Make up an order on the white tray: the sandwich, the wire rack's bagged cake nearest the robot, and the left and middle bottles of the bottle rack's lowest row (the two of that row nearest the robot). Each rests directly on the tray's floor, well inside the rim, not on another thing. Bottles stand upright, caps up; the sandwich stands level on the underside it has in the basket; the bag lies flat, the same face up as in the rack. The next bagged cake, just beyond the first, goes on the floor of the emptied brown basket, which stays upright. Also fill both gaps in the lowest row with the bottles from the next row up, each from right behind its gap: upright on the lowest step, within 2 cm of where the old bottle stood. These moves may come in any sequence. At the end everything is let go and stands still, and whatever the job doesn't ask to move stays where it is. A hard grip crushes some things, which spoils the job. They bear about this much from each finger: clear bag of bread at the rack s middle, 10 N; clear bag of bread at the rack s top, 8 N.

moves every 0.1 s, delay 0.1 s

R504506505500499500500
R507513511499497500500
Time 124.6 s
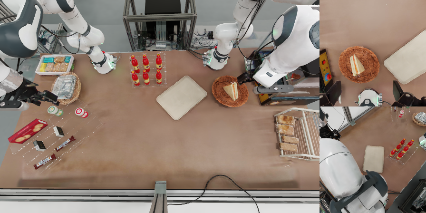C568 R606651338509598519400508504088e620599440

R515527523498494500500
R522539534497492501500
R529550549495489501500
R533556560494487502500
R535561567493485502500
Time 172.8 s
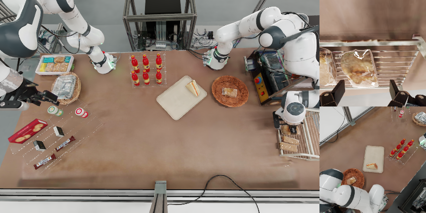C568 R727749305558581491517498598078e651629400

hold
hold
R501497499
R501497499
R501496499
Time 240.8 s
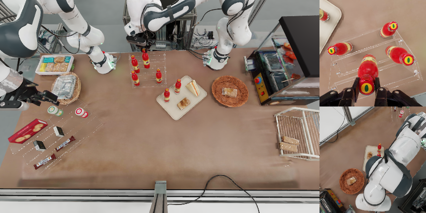C568 R467692435500600499405500530030e585608443

R498503500
hold
hold
R502498499
R502498499
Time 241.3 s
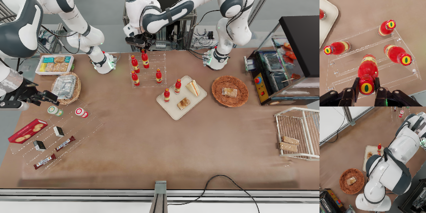C568 R465693435500600501405500530030e584609442

R502498499
R502498499
R502499499
R502499499
R502499499
R502499499
R502499500
R502500500
R502500500
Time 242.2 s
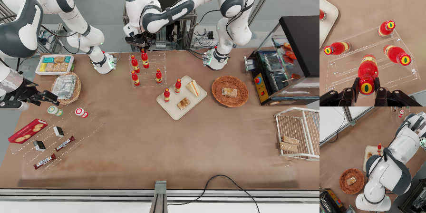C568 R465692435500600501405500530030e584609442

R502501500
R502502491
R501502483
R499502464
R497502449
R494509447
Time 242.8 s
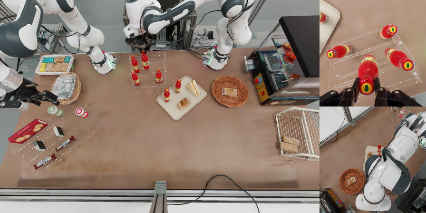C568 R467692428500600500405500530030e585609440

R491516450
R488534468
R486549483
R484552493
R486551496
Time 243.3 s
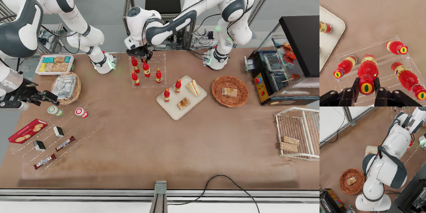C568 R467701416501600502404500529030e583611436

R489542497
R491533496
R491527496497500501490
R492525496497500501490
R491526496497500501490
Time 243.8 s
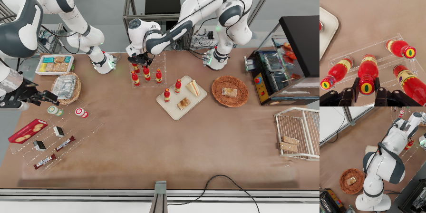C568 R466712416501600504405500530030e580615433

R491528496496500501490
R491528496496500501490
R491528497497500501490
R491526498497499501490
R491525497497499501490
